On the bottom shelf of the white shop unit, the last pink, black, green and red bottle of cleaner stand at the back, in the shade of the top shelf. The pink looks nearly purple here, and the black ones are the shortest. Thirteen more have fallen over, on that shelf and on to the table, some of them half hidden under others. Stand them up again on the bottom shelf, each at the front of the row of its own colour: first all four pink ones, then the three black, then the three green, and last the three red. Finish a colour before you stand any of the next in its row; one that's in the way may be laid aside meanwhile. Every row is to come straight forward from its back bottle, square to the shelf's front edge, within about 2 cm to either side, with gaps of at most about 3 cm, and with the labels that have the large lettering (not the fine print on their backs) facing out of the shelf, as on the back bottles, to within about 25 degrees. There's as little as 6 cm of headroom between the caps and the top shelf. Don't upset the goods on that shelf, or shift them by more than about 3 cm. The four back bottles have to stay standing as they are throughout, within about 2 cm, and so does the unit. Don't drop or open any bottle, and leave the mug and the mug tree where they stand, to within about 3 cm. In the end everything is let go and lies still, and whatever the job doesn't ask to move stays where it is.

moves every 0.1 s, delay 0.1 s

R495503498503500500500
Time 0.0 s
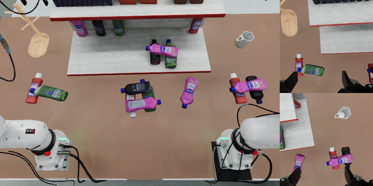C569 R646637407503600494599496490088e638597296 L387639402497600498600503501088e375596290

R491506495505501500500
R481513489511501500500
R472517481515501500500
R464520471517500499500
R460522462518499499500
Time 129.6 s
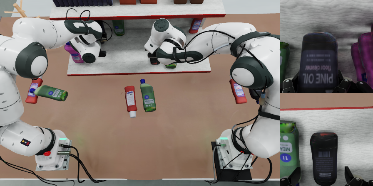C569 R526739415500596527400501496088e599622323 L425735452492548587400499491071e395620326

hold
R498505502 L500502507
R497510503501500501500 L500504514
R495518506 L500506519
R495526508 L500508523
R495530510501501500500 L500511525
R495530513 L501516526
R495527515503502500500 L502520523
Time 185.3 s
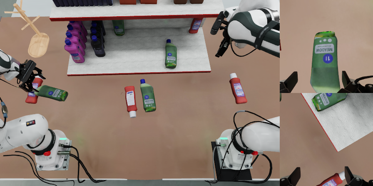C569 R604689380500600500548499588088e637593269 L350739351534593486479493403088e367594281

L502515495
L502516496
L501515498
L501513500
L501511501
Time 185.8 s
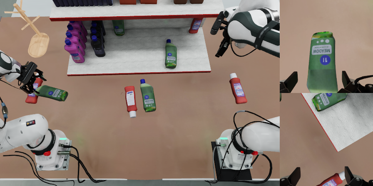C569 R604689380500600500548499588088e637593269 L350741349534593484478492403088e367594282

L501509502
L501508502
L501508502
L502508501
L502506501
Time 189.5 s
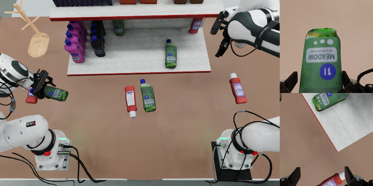C569 R604689380500600500548499588088e637593269 L357759347534593485478493403088e363598297

L501506494
L501505495
L501504496
L501502498
hold
hold
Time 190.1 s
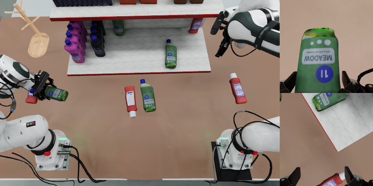C569 R604689380500600500548499588088e637593269 L357761346534593484478492403088e363599298

hold
hold
L500499501500500500460
L500499501500500500460
L500500501500500500460
L500500500500500500460
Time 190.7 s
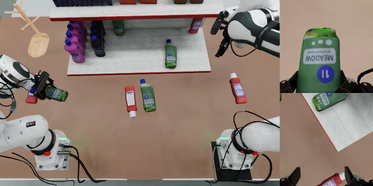C569 R604689380500600500548499588088e637593269 L357761346534593485478492403079e363599298

L500494500500500500460
L500488500500500500460
L500474500
L500461500
L511453501498501501490
L521448501497502503490
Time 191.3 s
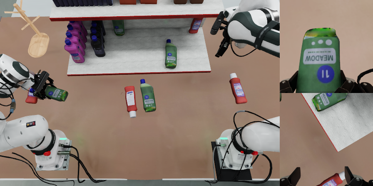C569 R604689380500600500548499588088e637593269 L358758346534593484477492403079e364598295

L533454502497503504490
L542462502498505505490
L545471500498506506490
L544477498498506506490
L542480499499507507490
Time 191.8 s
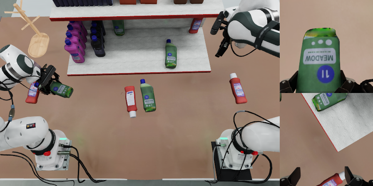C569 R604689380500600500548499588088e637593269 L372749349530593481472489405079e370595287

L540481502500507507490
L539482505502508507490
L538482509503508507490
L537482513505509507490
L537482516506509507490
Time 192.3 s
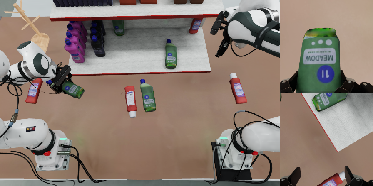C569 R604689380500600500548499588088e637593269 L390747350524595477461488409079e375595285

L537482519507509507490
L537482521508510507490
L537483523509510506490
L538484525509510506490
L538485527509511506490
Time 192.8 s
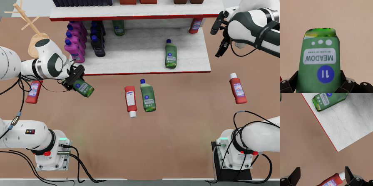C569 R604689380500600500548499588088e637593269 L406745355515597483449493414079e378595284

L539487529510511506490
L539489531510511506490
L540491533511511506490
L540491534511511505490
L540491536511511505490
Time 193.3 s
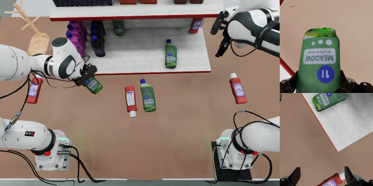C569 R604689380500600500548499588088e637593269 L420742361507600493435500424079e381595286

L540490539512511505490
L539489541513511505490
L539489543514511505490
L538488544514511505490
L536488546515511505490
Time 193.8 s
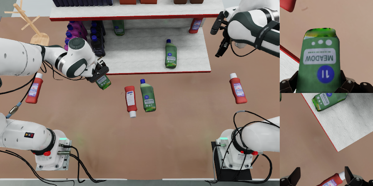C569 R604689380500600500548499588088e637593269 L436741372501600509422506438079e384598294

L535487548515510505490
L532486551516510505490
L529485554517510506490
L527485557518510506490
L525484559519509506490
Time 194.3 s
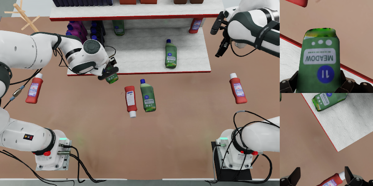C569 R604689380500600500548499588088e637593269 L449739384498596527412510454079e387601302

L523483561520509506490
L521482563520509506490
L518481565521509506490
L516480567521508507490
L513479569522507507490
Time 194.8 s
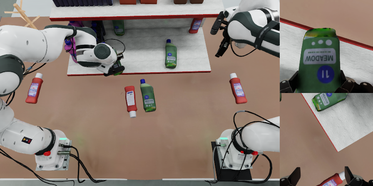C569 R604689380500600500548499588088e637593269 L457737398497590544405512470079e391605308

L510478570523507507490
L507477571524506508490
L505476572524506508490
L503475573525505508490
L502474574526505507490
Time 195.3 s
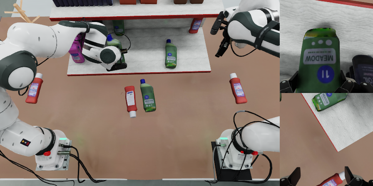C569 R604689380500600500548499588088e637593269 L462736414498578563401509485079e396611315

L500475575526505507490
L499475575526505507490
L498476561521502504490
L497477558520502503490
L497477555519502503490
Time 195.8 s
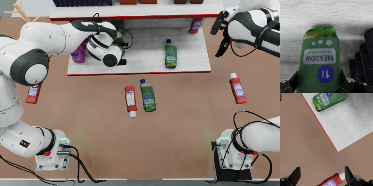C569 R604689380500600500548499588088e637593269 L463736432498562579400502496079e401618322

L496476554520501503490
L497475546516500502490
L498476543513499501490
L498475540511499500490
L497474540510499499490
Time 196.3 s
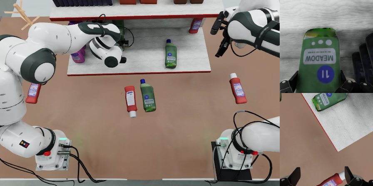C569 R604689380500600500548499588088e637593269 L463737440498555584400499498079e403623325

L496475539510499500490
L495476537509499500490
L495477536509500500490
L495477536508500500490
L495478535508500500490
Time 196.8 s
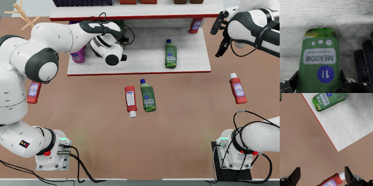C569 R604689380500600500548499588088e637593269 L463737444498553585400500498079e404625327

L495478532508500500490
L494478529507500500490
L494478526507500500490
L494478525507500500490
L494478524507500500490
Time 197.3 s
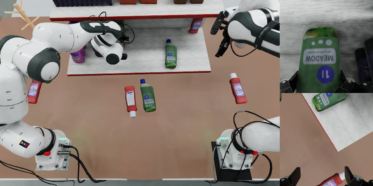C569 R604689380500600500548499588088e637593269 L463737447498552585400500497079e404626328

L494478524507500500490
L494480522506500500490
L495485515504499499490
L497492508
L500498501
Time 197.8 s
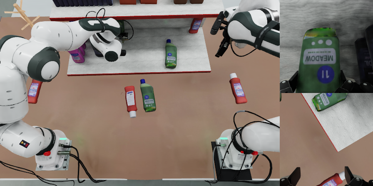C569 R604689380500600500548499588088e637593269 L461732453498548588400499498079e403627329

L501501498
L501501497
L501501497
L502500498
L501499498
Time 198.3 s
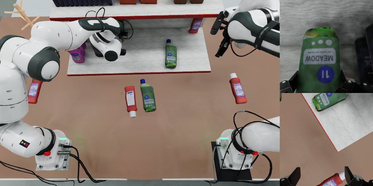C569 R604689380500600500548499588088e637593269 L461732453498548588400500498079e403627329

L501499498
hold
hold
hold
hold
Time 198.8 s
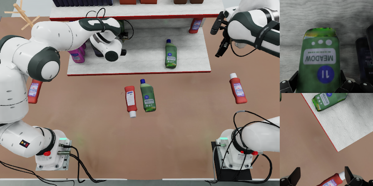C569 R604689380500600500548499588088e637593269 L462732453498548588400500498079e403627329

hold
L499501506
L500503513
L500505517500499500490
L500508521500498501490
L499510522
L499511521
L498512518
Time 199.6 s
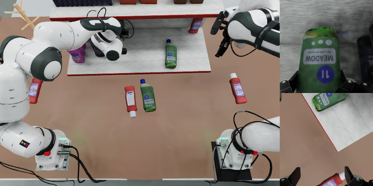C569 R604689380500600500548499588088e637593269 L462733457497546589400501496079e404630331

L498512516
L498511513
L498510511
L499508510
L499506510
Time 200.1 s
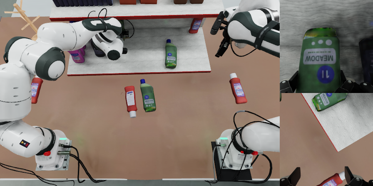C569 R604689380500600500548499588088e637593269 L462736459497546589400501496079e405633332

L497505507
L496504503
L495504502
L495504502
L495503502
L495503502
L495503502
L495503502
L496503502
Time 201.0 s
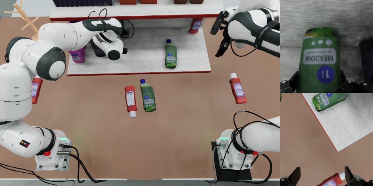C569 R604689380500600500548499588088e637593269 L462736460496546589400501496079e405634333

L497503501
L499503501
L501502500
L502501500
L503501500
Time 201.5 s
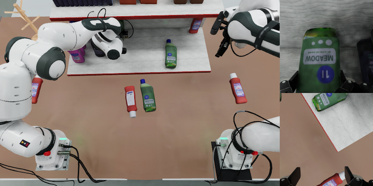C569 R604689380500600500548499588088e637593269 L460737460495547588400499495079e405634333

L502501500
L502501500
L502501500
hold
hold
